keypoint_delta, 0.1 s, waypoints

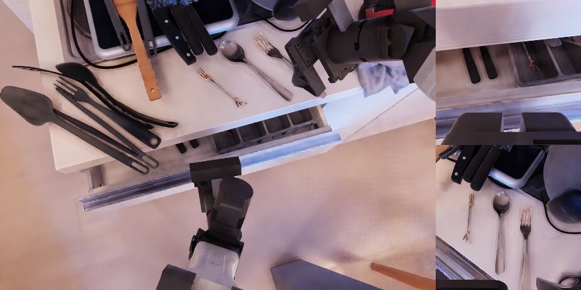R 166 517 278, -46 79 39, 66 1 75, 73. L -8 732 99, -13 66 74, 99 2 16, 0. Camera 792, 0 97 25, 100 0 0

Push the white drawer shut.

R500502499499502497507502502 L500497526494480514494480513
